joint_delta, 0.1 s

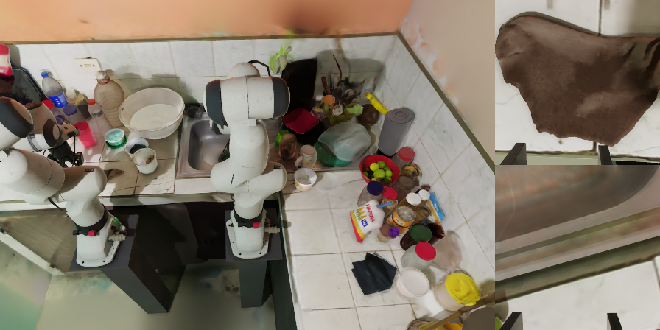R joints -3 -14 4 -167 5 143 13, 290 -291 96, -17 2 -98, -27 -96 2, 61. L joints 10 -26 25 -171 20 143 14, 258 461 129, -4 0 -100, 2 -100 0, 53. Camera -599 -267 1189, 62 -3 -78, -5 -100 0

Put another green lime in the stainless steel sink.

R551471523467548514490501 L504574554543499542576499
